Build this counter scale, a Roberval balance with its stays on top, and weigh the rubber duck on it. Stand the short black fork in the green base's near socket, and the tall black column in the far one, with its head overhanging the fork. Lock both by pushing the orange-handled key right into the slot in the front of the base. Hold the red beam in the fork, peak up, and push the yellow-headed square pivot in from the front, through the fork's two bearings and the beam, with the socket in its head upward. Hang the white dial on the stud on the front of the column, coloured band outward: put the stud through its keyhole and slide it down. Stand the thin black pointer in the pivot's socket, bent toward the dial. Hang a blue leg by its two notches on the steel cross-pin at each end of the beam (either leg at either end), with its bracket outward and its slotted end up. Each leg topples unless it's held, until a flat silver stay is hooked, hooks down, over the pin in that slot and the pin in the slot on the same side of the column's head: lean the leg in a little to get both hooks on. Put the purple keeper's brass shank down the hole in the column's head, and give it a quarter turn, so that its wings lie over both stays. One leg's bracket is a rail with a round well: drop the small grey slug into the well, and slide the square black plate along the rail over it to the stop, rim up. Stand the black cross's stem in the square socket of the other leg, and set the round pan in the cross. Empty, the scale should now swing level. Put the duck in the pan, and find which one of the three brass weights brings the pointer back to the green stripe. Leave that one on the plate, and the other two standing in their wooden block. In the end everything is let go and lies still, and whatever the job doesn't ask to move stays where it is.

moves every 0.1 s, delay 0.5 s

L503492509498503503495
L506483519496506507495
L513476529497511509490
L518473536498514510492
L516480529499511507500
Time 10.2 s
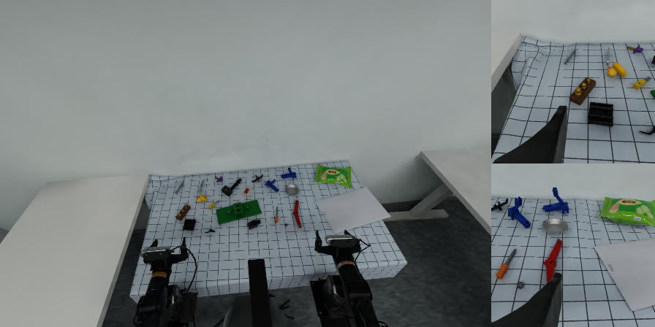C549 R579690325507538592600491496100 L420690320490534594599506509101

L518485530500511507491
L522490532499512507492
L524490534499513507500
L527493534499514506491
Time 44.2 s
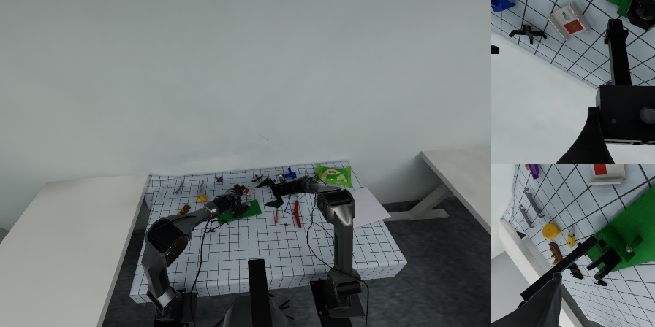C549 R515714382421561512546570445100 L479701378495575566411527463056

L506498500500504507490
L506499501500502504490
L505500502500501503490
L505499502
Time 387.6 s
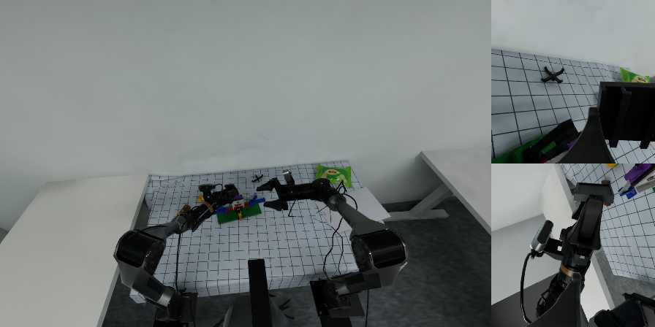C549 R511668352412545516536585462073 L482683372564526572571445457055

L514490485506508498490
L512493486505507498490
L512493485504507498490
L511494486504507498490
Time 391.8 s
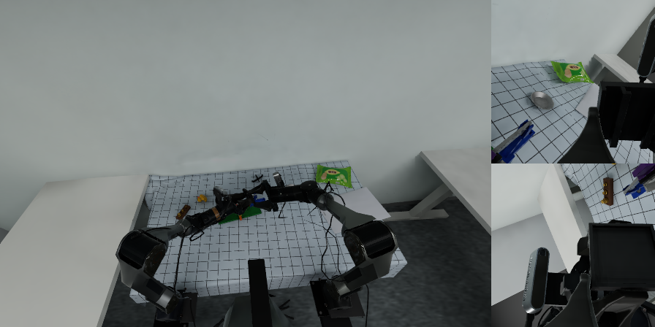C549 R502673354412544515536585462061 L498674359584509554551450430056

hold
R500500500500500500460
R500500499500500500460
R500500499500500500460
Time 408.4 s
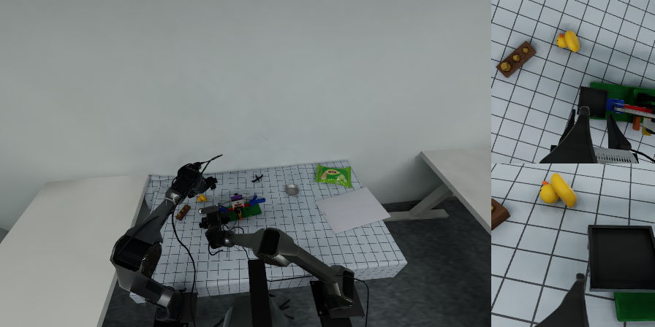C549 R457725362486566574598499520067 L445678370497591542592487536068

R511471497501500501500 L458496490508489500500
R512471499 L459497489508490500500
R513468501501500501500 L459497490508490500500
R517465503501500501500 L458497489508490501500
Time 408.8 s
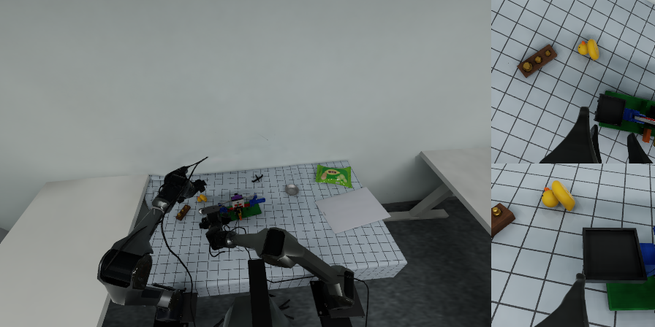C549 R458719360484565575598500520067 L433678366493588546588483545068

R520465504501500501500 L459497489507490501500
R522465504502499501500 L473497493505494501500
R522466504 L487497497504497500500
R523465504501499501500 L496498499
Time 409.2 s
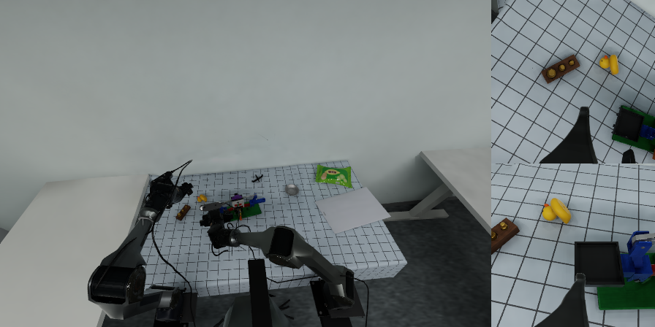C549 R461709359483563575598502521067 L421677362488585551582480554068

R514476502 L497498499
R516478502501499500500 L497498499
R520478502501498500500 L497498500
R526473503 L498499500
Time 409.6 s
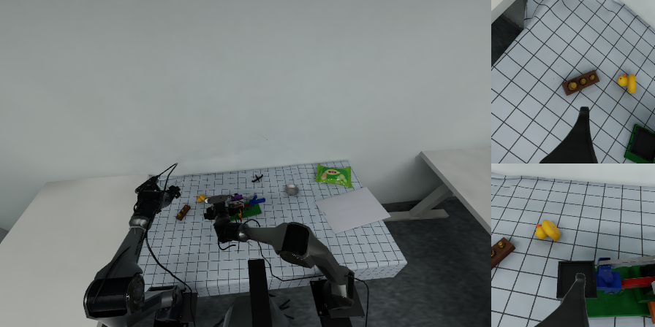C549 R468696361482562577598504520067 L411677359482583553577478560068

R518479502
R519481503501498499500
R523481503502498499500
R529478504502498498500
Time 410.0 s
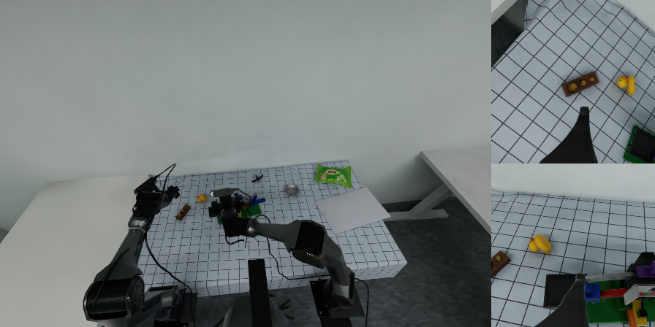C549 R475687363482560578598504520067 L411677359482582555577477560068

R532477508502498497500
R534479511502498496500
R532484511502498496500
R531491515501498494480
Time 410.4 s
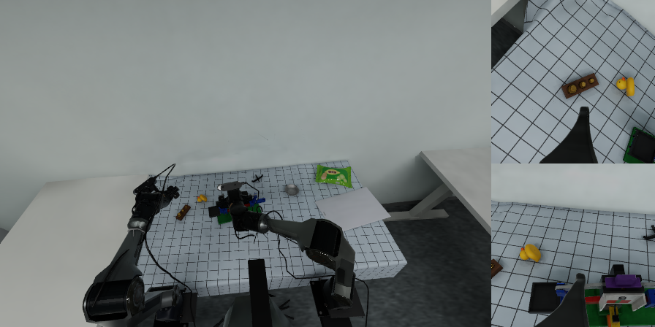C549 R483679365481559579598504521067 L410677359482581555577476559068

R530497520501497492480
R525500520500497491490
R521508524499497491477
R516514528499497490478
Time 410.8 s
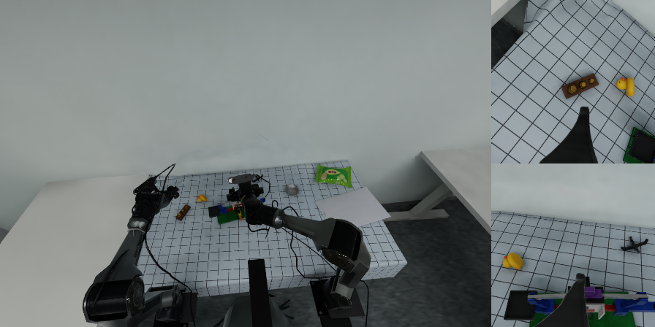C549 R495671369483556581598500521067 L410677359482581555577476559068

R512516529498497491489
R507522530498497491500
R503526531497497492500
R501528532497497492500
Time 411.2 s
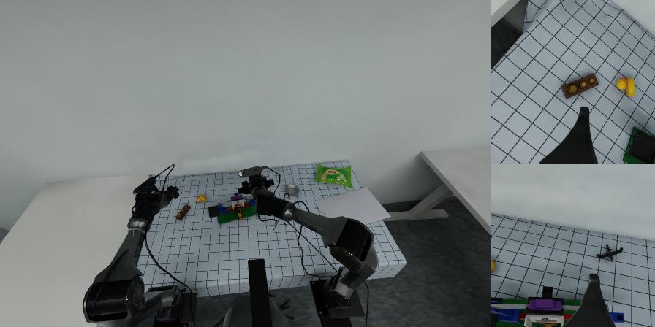C549 R505670377487557581597491522038 L410677359482581555577476559068

R500531532496497493500
R499532530496497493500
R499533529496497494500
R498535527496497495500
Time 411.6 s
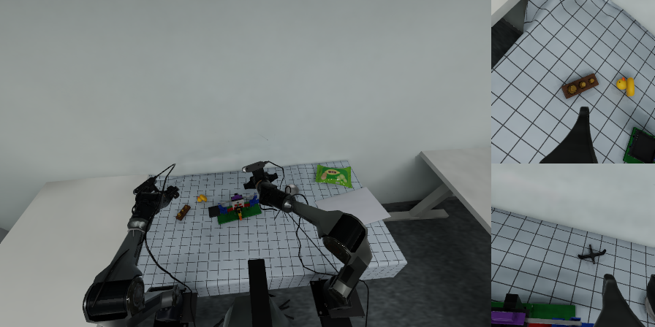C549 R510677387492560580595481523027 L410677359482581555577476559068

R498537526496498495500
R498537525497498495500
R498539524497498496500
R498539523496498496500
